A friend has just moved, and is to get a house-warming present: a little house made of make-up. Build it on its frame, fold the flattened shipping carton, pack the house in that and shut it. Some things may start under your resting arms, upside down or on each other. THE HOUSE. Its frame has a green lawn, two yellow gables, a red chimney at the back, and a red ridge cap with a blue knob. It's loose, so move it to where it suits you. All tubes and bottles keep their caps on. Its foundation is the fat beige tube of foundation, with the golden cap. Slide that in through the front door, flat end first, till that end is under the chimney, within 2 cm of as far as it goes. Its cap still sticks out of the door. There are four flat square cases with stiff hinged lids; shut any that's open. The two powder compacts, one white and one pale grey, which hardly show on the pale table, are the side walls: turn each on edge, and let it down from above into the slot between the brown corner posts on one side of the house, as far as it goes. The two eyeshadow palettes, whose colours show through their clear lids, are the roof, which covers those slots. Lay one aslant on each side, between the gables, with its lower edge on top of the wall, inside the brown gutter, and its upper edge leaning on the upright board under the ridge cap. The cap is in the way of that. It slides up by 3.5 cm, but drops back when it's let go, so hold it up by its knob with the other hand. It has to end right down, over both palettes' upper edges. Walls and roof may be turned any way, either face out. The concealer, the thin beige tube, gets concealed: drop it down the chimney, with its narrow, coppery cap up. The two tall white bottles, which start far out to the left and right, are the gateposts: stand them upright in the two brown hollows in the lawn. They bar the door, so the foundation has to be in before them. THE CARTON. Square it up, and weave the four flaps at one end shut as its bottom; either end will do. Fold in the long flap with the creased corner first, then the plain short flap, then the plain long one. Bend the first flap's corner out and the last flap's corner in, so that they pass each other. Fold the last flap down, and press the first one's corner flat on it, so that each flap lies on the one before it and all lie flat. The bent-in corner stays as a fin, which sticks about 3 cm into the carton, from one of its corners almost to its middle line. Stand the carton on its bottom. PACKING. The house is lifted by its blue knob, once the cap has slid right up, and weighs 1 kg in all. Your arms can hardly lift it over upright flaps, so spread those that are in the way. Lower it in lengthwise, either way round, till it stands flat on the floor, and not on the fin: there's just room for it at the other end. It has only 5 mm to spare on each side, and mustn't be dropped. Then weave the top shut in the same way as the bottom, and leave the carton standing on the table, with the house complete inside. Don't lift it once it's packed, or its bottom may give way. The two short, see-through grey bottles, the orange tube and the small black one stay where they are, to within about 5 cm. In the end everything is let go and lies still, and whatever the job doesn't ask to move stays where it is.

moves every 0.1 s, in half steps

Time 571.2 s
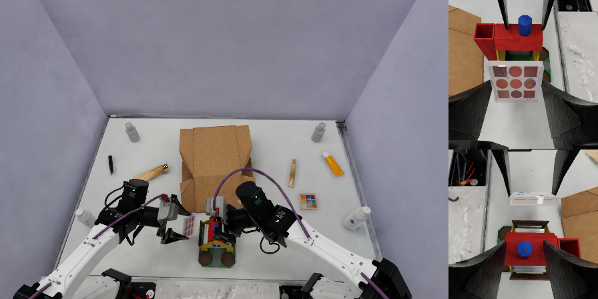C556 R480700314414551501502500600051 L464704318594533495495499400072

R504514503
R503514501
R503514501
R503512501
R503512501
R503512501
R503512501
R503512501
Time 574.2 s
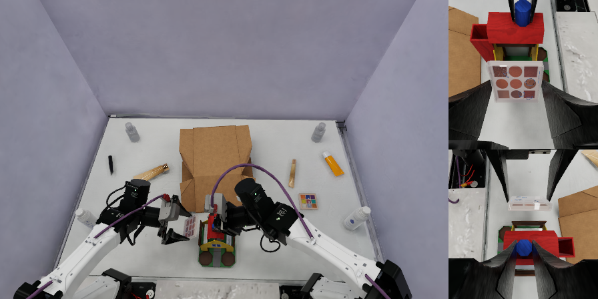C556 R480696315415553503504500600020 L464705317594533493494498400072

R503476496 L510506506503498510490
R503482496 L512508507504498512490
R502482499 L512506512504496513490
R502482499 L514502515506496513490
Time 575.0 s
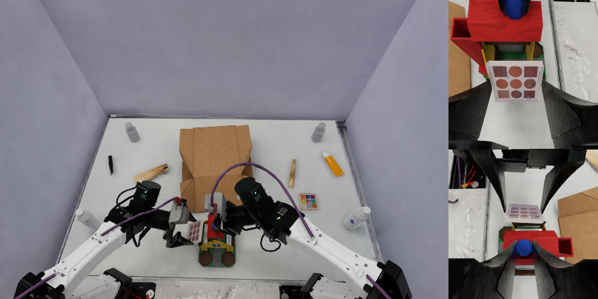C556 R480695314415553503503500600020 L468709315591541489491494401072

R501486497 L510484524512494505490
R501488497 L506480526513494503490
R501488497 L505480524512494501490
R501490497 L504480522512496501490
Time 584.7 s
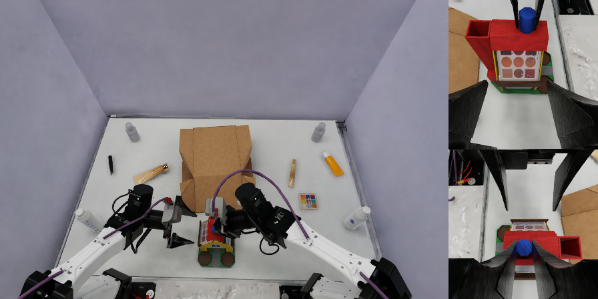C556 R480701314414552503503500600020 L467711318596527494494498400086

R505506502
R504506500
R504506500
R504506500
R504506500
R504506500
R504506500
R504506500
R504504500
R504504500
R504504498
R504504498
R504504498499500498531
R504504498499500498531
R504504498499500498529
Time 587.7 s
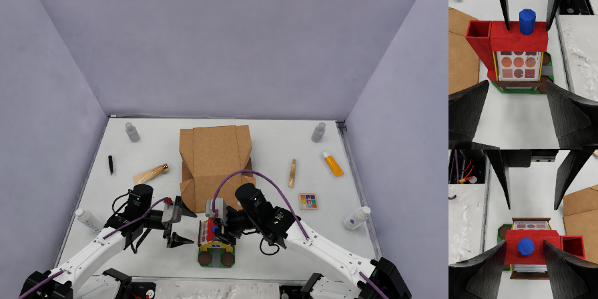C556 R481702314415553502503501600050 L467710318596527494495498400077

R563438509499508498500 L520472495500500513488
R549440505 L515478495499500512500
R548438516499512498506 L522470489496498520484
R551448526496520496506 L527460487494496528485
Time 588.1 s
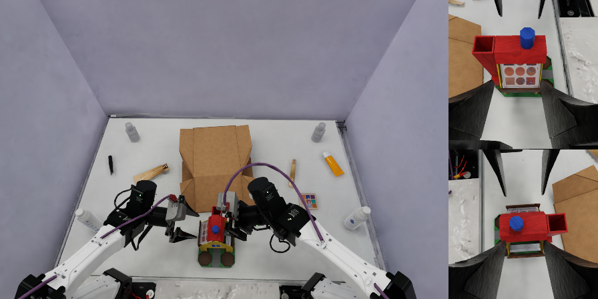C556 R490697317417556508510501599053 L471704318595532494493500400062

R544458525494520496505 L527460487495498527489
R551460535495528494506 L524452486497496530494
R552464537494532492506 L518462482494492537494
R546466535496530493500 L513474482491492536500
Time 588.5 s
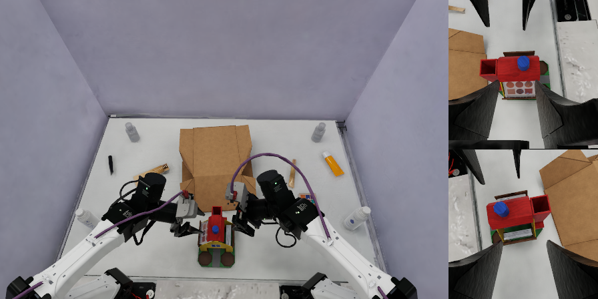C556 R497695322422560516523504597061 L477692316591541493491504400051

R556470546494536492505 L508492485492494529500
R563480547493540490505 L492522493489490523500
R550480538495534494500 L488534495488490517500
R556486541494536492506 L493526499490492512500
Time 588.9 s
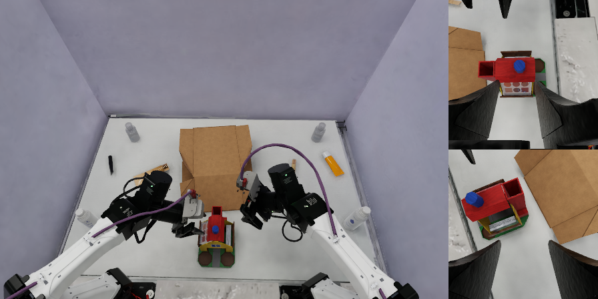C556 R505695328428564525538506592066 L477691315588548494493502400051

R560490544491538491505 L497518499493496508500
R551488540495534494500 L497518499495498507500
R558492545494538492506 L499516498495498507500
R561498541493538490506 L500514500496498506500
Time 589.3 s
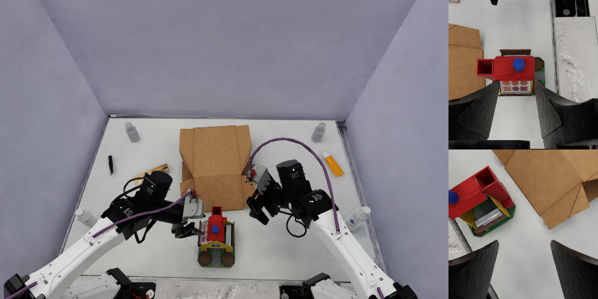C556 R514697334437570534553507584074 L477691315587549494494500400051

R554496536494534492500 L502514499496498506500
R563500542494538492500 L501512502497498504500
R565500541494540492500 L501512502
R556496537495534494500 L503512501
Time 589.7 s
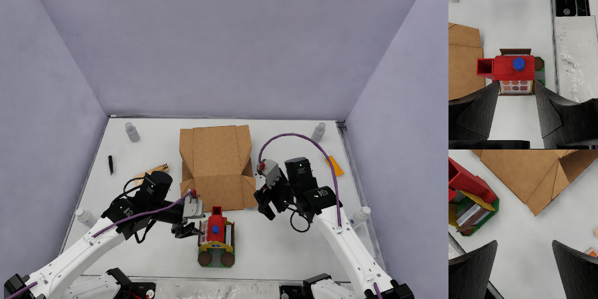C556 R524700338447575540567508574076 L476692315587549495494500400051

R563502538494538492508 L502512499
R566504539494540492508 L502512499
R558498536495534494506 L502512499
R565504537495538494500 L502512499
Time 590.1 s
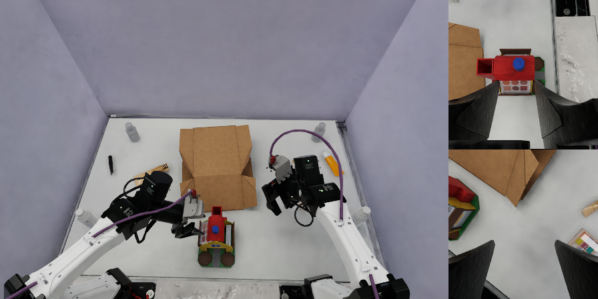C556 R534704343458579544579508561084 L476692315587549495494500400051

R569508535494540492500 L502512499
R561502532496536493500 L503512501
R568510533496538493500 L503512501
R572514533496540491500 L503512501
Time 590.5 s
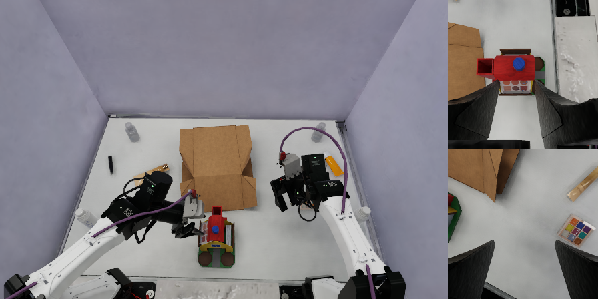C556 R543708346469583546588507547084 L476692315587549495494500400051

R565512532496536493500 L503512501
R570520532496538493500 L501512502
R571524534496538491500 L502510499
R565522532498536492500 L502508499
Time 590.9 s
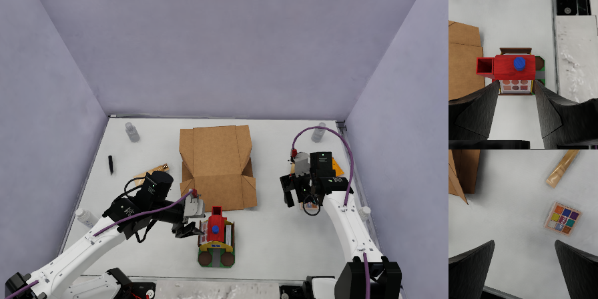C556 R552712348478586546594506534084 L476692315587550495494499400051

R571532530497538490500 L501506497
R569536526498536492500 L501506497
R570540523498536492500 L501506497
R552532519499528494500 L501506497
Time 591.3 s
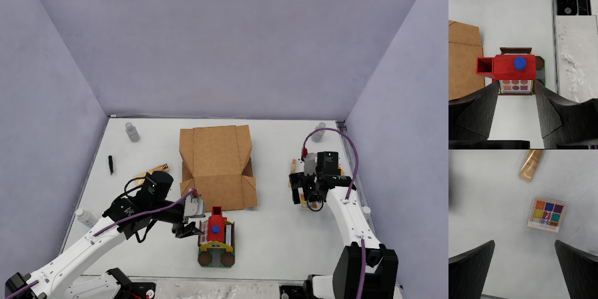C556 R563719350490589544599503517084 L476692315587550495495499400051

R542526517499524494500 L501504497
R536520518502522495500 L501506497
R538520517500522496500 L501504497
R536522514500522496500 L502504499
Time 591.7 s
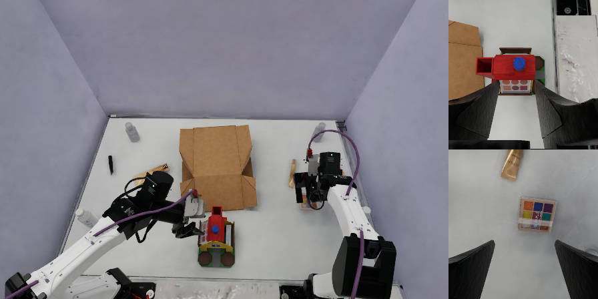C556 R568723352495590543600501509084 L477692315586550495495499400051

R530518512500518496500 L500504500
R526514512501516497500 L500504500
R523512511501514497500 L500504500
R525512510501516497500 L500504500
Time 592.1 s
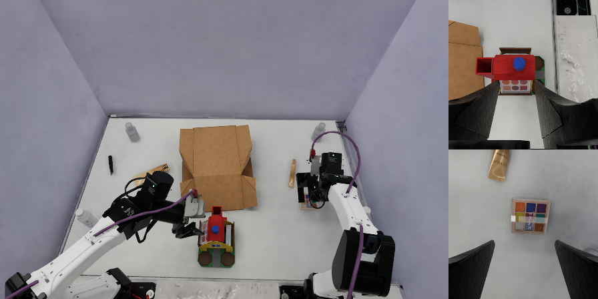C556 R570725352498591542600500504084 L477692315586550495495499400051

R522512509501514497500 L500504500
R521510510501514497500 L500504500
R517508507501512497500 L500504500
R512504507503510496500 L500504500
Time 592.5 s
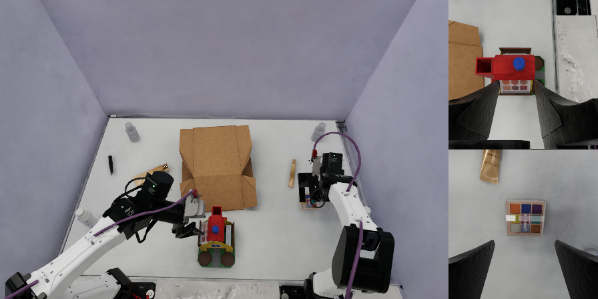C556 R572727353500591541600499501084 L477693315586550495495499400051

R510500506504508498500 L500504500
R510500506504508498500
R508498507504508498500
R508498507504506498500
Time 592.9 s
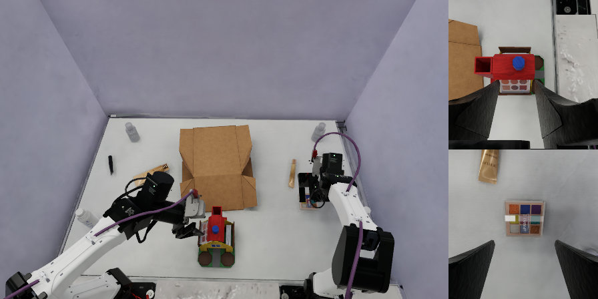C556 R572727353501591541600499501084 L477693315586550495495498400051

R509498505502506499500
R507498505502506499500
R507498505502506499500
R507498505502506499500
R507498505502506499500
R507498505502506499500
R507498505502506499500
R507498505
R504498504
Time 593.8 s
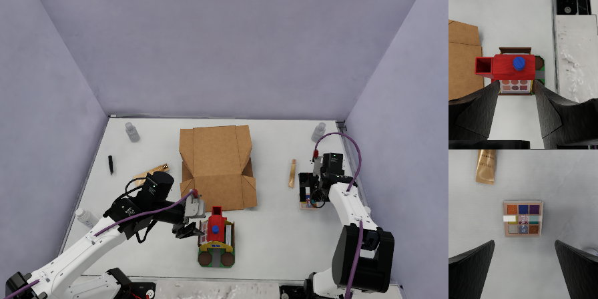C556 R573727353502591541600499499084 L477693315586550495495499400051

R503498505
R503496505
R503496505
R503496505
R503496505
R503496505
R502496504
R500496504
R500496504
R500496504
R497514513496500500500
R494532519489498501500
R492544524486498503500
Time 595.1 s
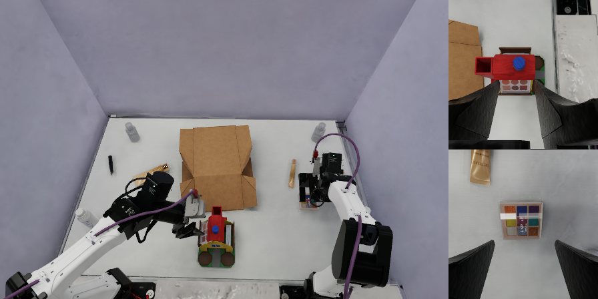C556 R574732353502593537600499497084 L477693315586550495495499400051

R494540528487498502500
R494522528494498501500
R493510526498498501500
R492506524498498501500
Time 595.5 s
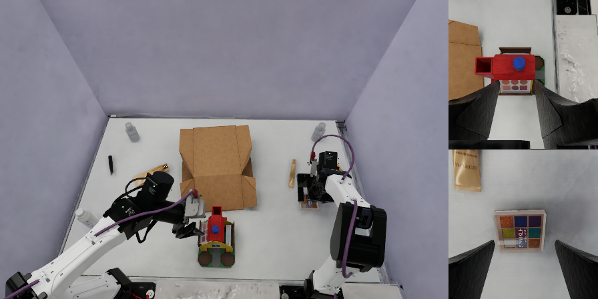C556 R574738355501595531600500496084 L477693315586550495495499400051

R490506521
R491502518
R489504514498496501500
R490504516
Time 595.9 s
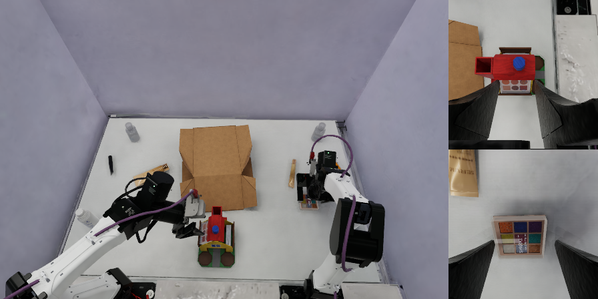C556 R574740356501596529600501496084 L477693315586550495495499400051

R491506518498496501500
R489508514496496502500
R489500514
R488494512
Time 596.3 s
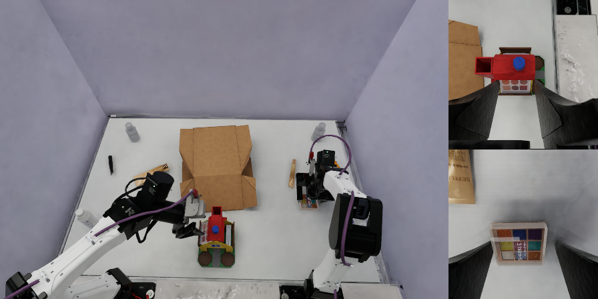C556 R574742357500596527600501496084 L477693315586550495495499400051

R488492508
R487492506
R487492506
R489494505
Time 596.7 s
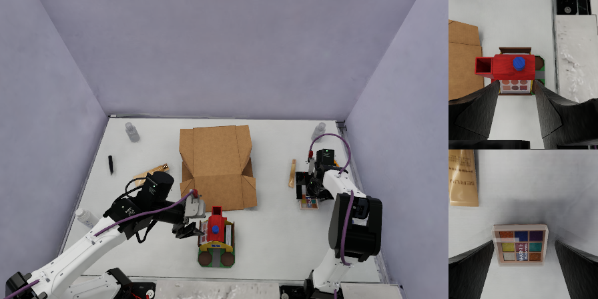C556 R574741358500596528600501497084 L477693315586550495495499400051

R491498500
R496500496
R496502493
R496502493
R497502495
R497502495
R497502495
R497502495
R497502495
R497502495
R500500496
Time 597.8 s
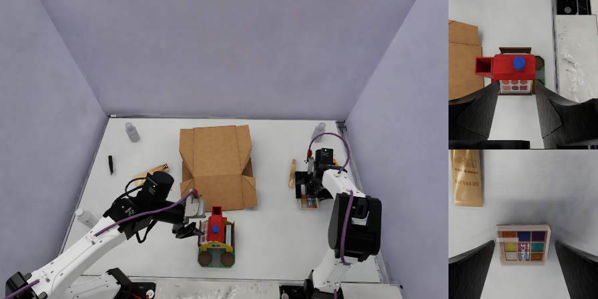C556 R573741358500596528600501498084 L477693315586550495495499400051

R500500496
hold
hold
hold
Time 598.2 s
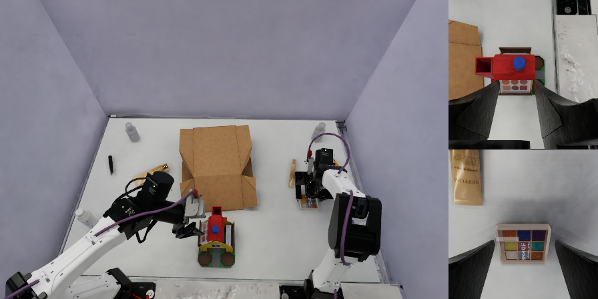C556 R573741358500596527600501498084 L477693315586550495495499400051

R500500500500500500460
R500500500500500500460
R500500500500500500460
R500500500500500500460
